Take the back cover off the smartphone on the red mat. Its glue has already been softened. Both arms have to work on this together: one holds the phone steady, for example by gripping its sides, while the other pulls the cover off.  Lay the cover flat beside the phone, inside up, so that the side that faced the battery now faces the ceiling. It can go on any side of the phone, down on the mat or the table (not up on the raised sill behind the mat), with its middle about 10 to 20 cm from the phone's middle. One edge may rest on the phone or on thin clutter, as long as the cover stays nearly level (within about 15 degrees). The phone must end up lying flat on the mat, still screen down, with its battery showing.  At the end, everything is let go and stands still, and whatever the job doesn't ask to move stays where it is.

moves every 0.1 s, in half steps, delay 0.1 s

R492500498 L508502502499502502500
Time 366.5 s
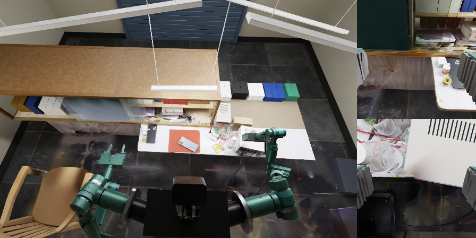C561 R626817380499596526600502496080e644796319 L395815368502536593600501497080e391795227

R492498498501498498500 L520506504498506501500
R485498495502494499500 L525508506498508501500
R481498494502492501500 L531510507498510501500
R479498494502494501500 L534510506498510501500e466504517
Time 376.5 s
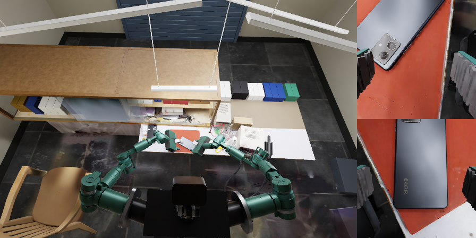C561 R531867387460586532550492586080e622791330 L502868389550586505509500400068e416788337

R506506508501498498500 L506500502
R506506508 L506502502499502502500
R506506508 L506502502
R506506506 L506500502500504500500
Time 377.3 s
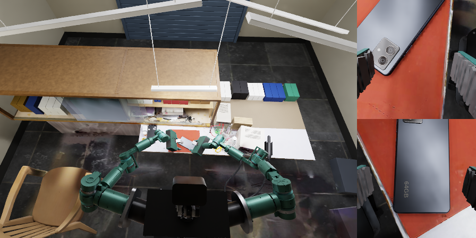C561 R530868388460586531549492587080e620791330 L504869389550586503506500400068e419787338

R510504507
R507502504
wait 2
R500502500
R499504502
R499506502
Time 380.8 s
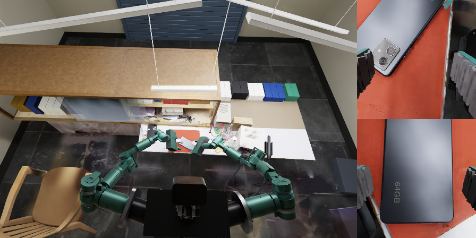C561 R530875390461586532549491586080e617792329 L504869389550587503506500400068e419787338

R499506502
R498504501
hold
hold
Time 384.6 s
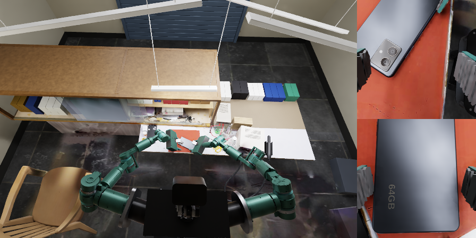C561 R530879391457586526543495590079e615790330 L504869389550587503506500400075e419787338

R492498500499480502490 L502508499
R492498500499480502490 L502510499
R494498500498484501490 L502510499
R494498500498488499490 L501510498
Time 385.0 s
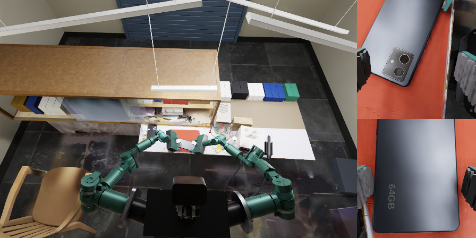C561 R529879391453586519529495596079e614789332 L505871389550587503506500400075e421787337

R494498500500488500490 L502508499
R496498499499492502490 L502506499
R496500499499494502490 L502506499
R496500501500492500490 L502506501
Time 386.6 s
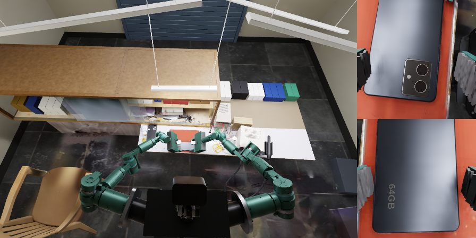C561 R526879391449586506502494600079e604783337 L505875388550587503506500400075e424787336

R494500498498488501490
R496500501
R496498501
Re503506497
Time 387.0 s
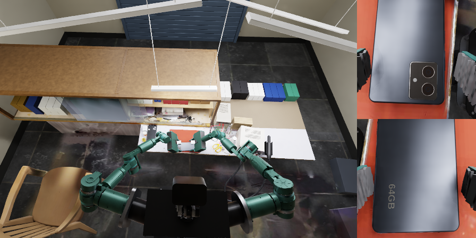C561 R526879391449586502496495600079e599780338 L506876388550587503506500400075e425787336

hold
hold
hold
hold
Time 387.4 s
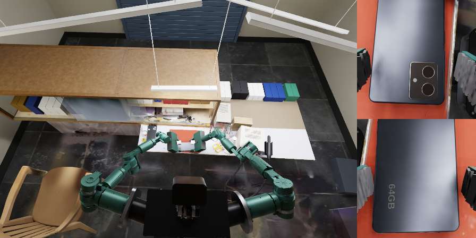C561 R526879391449586502496495600079e599781338 L506876388550587503506500400075e425787336

L500502500
L500504500
L499504502
L500504500
L500506500
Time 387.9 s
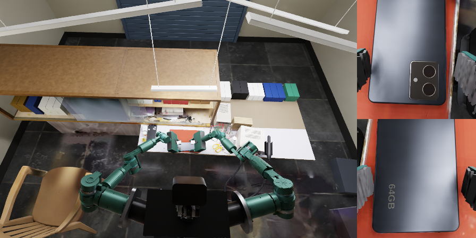C561 R526879391449586502496495600079e599781338 L505877388550587503506500400075e426786336

L499506502
L501506502
L500500500
L500500500
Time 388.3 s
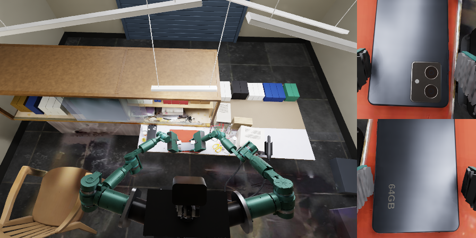C561 R526879391449586502496495600079e599781338 L506877389550586503506500400075e427786336

hold
hold
hold
hold
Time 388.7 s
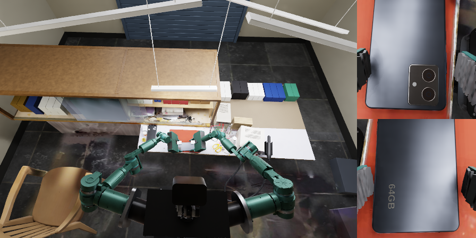C561 R526879391449586502496495600079e599781338 L506877388550586503505500400075e428786336

L499502502
L501502504
L500502506
L498500506
L500500506
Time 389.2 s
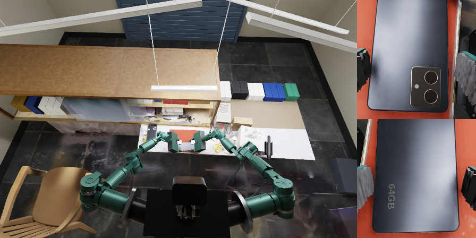C561 R526879391449586502496495600079e599781338 L507877389551586502506499400075e429785336

L500500506
L500500506
L501500504
L499500504
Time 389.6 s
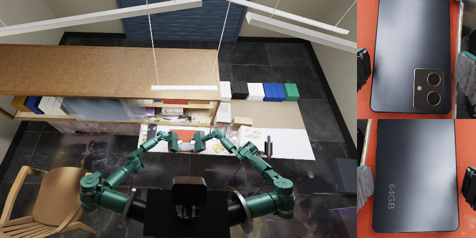C561 R526879391449586502496495600079e599781338 L507877389550586502505499400075e431784336

L498500506
L499502504
hold
hold
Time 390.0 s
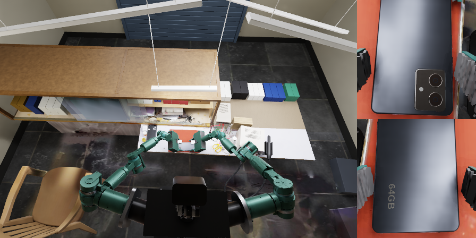C561 R526879391449586502496495600079e599781338 L507877390551586502506499400075e432783337

hold
L501500504
L500498506
L500498508
L500500508
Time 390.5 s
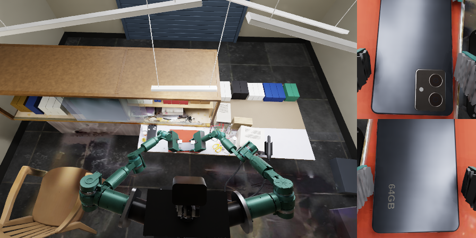C561 R526879391449586502496495600079e599781338 L507877390551586501506498400075e433782337

L501500504
L501500504
L498500506
L499500504
L498500506
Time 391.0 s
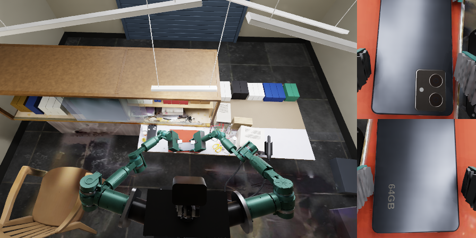C561 R526879391449586502496495600079e599781338 L507877390551586501505498400075e434782337

L498500506
L499500504
hold
L501500504
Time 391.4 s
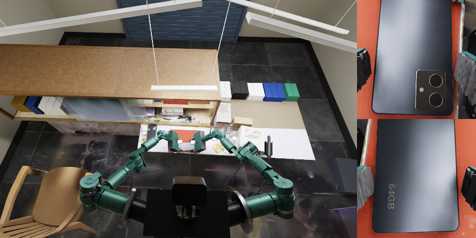C561 R526879391449586502496495600079e599781338 L507877390551586501505498400075e434782337

L501500504
L499500504
L499500504
L499500504
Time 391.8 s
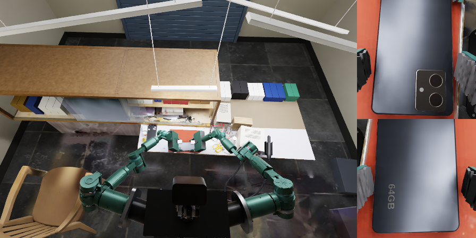C561 R526879391449586502496495600079e599781338 L507877390551586501505498400075e434782337

L498500506
L498500506
L500500508
L500500508
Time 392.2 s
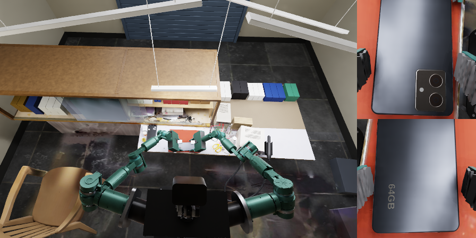C561 R526879391449586502496495600079e599781338 L507877390551586500505497400075e435782337

L500500508
L500500508
L500500508
L500500508
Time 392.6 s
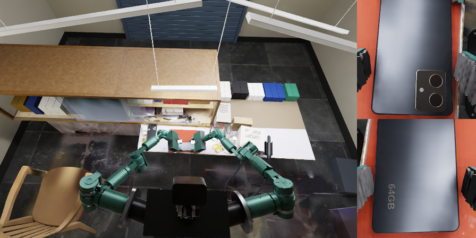C561 R526879391449586502496495600079e599781338 L507877390551586500505497400075e437780337

L500500508
L500500500500500500500
hold
L494494498
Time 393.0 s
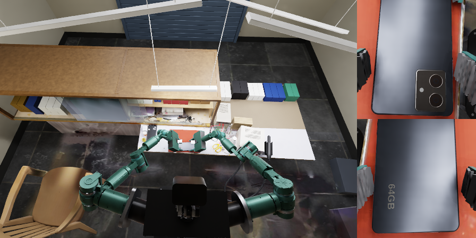C561 R526879391449586502496495600079e599781338 L507877390551586500505497400075e436780337

L494492498
L492500498
hold
hold
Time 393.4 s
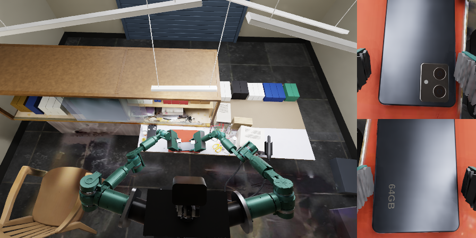C561 R526879391449586502496495600079e599781338 L506876391550586502506498400075e431783337

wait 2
L499500498
L500500494502500501500
L498502491
L497502491504502501500
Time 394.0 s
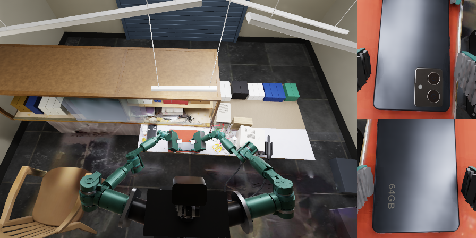C561 R526879391449586502496495600079e599781338 L507876390550586502506499400075e429784337

L499500496
L499502498
L501502496
L501504498
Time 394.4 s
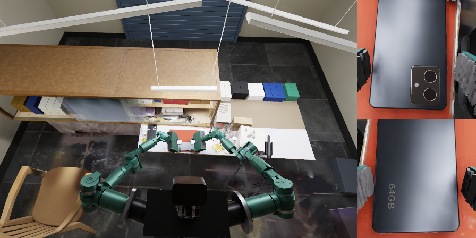C561 R526879391449586502496495600079e599781338 L506876389550586503505500400075e427785336

L500506500
L500506500
L500506500
L500500500
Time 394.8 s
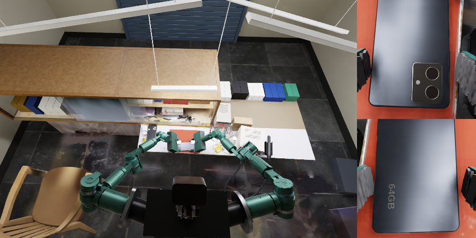C561 R526879391449586502496495600079e599781338 L506878389550587503506500400075e428785336

L500500500
L499500498
L499498498
hold
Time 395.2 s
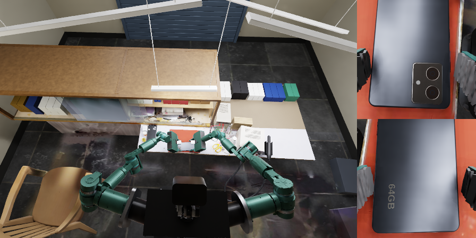C561 R526879391449586502496495600079e599781338 L506877389550587503505501400075e427786336

hold
hold
L499500502
hold
L501500504
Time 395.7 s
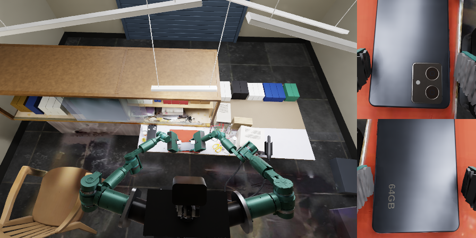C561 R526879391449586502496495600079e599781338 L506877389550586503505501400075e428785336

L501500504
L500498506
L500500506
L500500506
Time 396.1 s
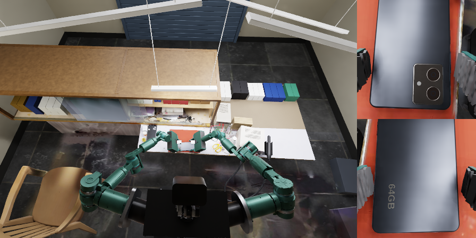C561 R526879391449586502496495600079e599781338 L506877390550586502505500400075e429785337

L500500506
hold
hold
hold
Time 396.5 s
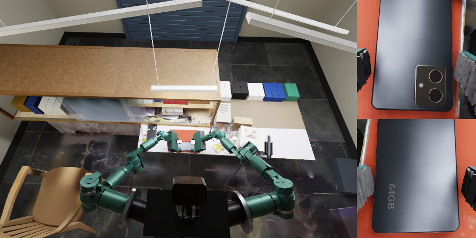C561 R526879391449586502496495600079e599781338 L506877390550586502505500400075e431784337

hold
L499500502
L499498504
L500498506
L500500506
L500500506
L501498504
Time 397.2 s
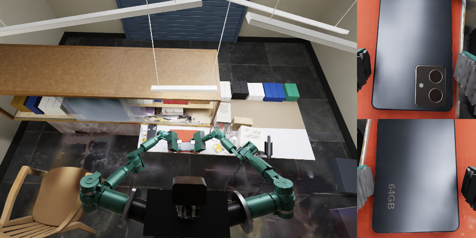C561 R526879391449586502496495600079e599781338 L506877390550587501505499400075e432783337

L501498504
L501500504
hold
L501500504
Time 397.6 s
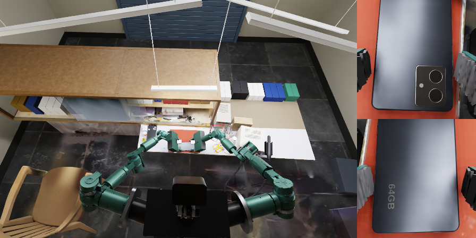C561 R526879391449586502496495600079e599781338 L506877390550587501505499400075e432783337

L501498504
L501498504
hold
L501498504
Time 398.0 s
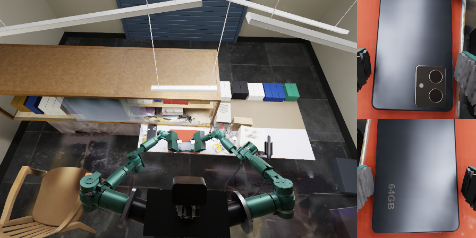C561 R526879391449586502496495600079e599781338 L506877390550587501505499400075e432783337

L499500504
hold
L501498504
L501498504
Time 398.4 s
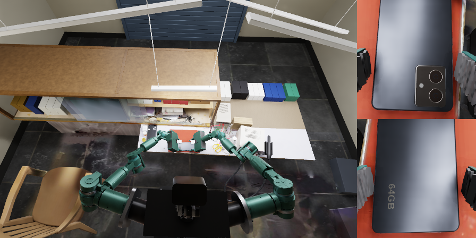C561 R526879391449586502496495600079e599781338 L506877390550587502505499400075e432783337

L501498504
L500498506
L500498506
L500498506
L500498506
L501498504e491504502
